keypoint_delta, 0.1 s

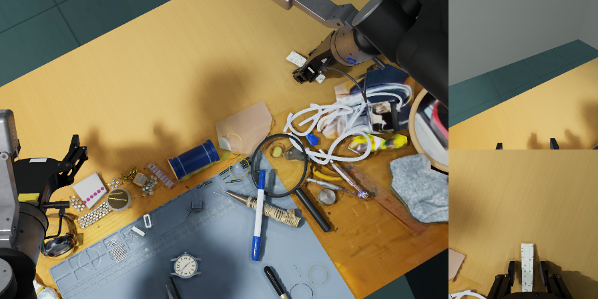R 136 983 463, -26 94 22, 65 0 76, 35. L -233 817 267, -3 59 81, 100 0 4, 70. Camera 997, 0 95 31, 100 0 0

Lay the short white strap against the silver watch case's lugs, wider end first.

R499501500524500526478500473
